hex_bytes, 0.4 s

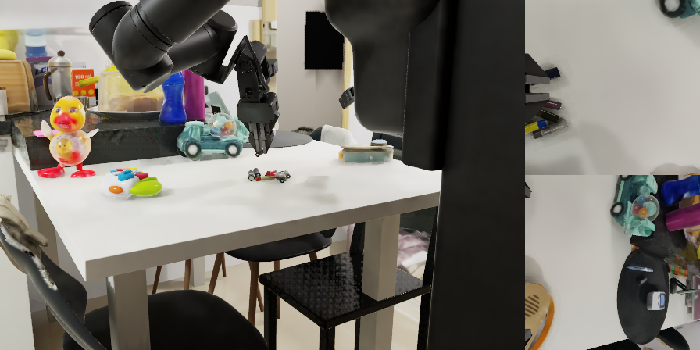R 220 122 1220, -55 60 59, 75 3 66, 107. L 0 199 1116, 10 93 36, 97 -1 -26, 9. Camera 272, 0 23 97, 100 0 0

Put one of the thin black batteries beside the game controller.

8067E97FF80A8048060005984526747DD801843FFF
